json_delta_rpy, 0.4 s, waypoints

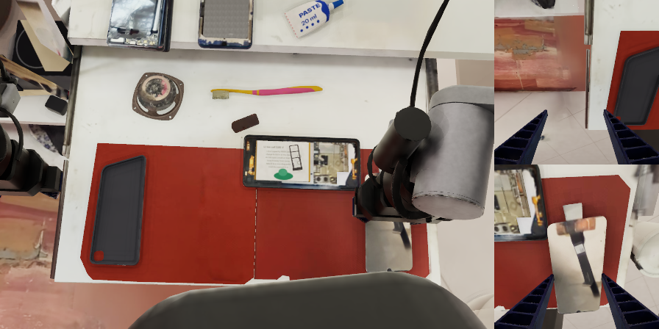R 255 -230 33, 0 0 -100, -15 -99 0, 66. L 339 282 77, 0 0 -100, -14 -99 0, 78. Camera 140 -8 833, 26 -3 -96, -11 -99 0

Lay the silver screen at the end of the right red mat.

{"right": {"position": {"x": 1.4, "y": -13.1, "z": -17.2}, "rotation": {"roll": -0.1, "pitch": -0.2, "yaw": 0.5}, "grip": 0.52}, "left": {"position": {"x": -0.1, "y": -0.2, "z": -0.2}, "rotation": {"roll": 0.0, "pitch": 0.0, "yaw": -0.1}, "grip": 0.76}}
